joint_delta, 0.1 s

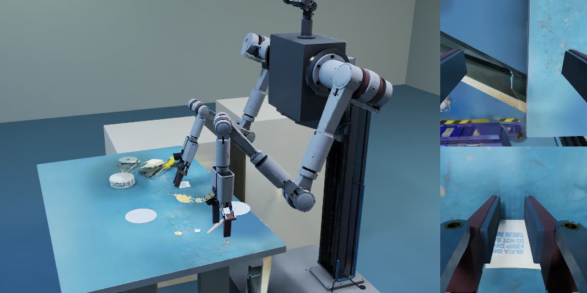R joints 113 -88 -108 -103 0 105 24, 445 -210 18, 36 -4 -93, -11 -99 0, 21. L joints -115 -85 102 -112 -13 134 -20, 478 408 127, 2 0 -100, 3 -100 0, 78. Camera 945 1676 883, -32 -88 -34, -94 34 0

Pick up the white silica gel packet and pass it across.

R483501494481495504505499
